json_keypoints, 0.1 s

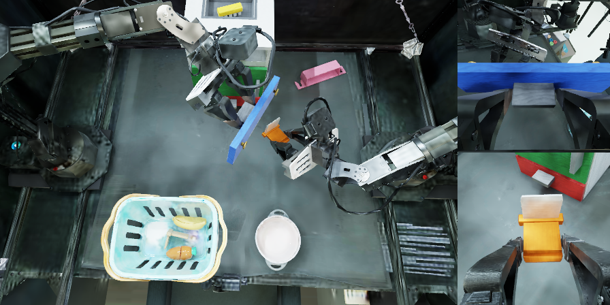R 16 -110 164, 60 60 -53, 64 -76 -13, 40. L 10 -18 300, -47 -64 -60, -87 43 22, 50. Camera -244 3 777, 34 2 -94, 3 -100 -1
{"right": {"points": [-55.9, -181.7, 227.4, -2.7, -87.3, 167.9, 35.3, -132.7, 159.9]}, "left": {"points": [66.9, 59.4, 372.5, -20.4, -2.7, 308.2, 40.6, -33.0, 292.6]}}

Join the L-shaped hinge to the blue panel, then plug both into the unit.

{"right": {"points": [-62.9, -170.7, 255.0, -12.0, -78.9, 196.2, 3.0, -91.6, 192.5]}, "left": {"points": [66.9, 59.5, 372.5, -1.9, -11.8, 303.4, 22.1, -23.7, 297.3]}}
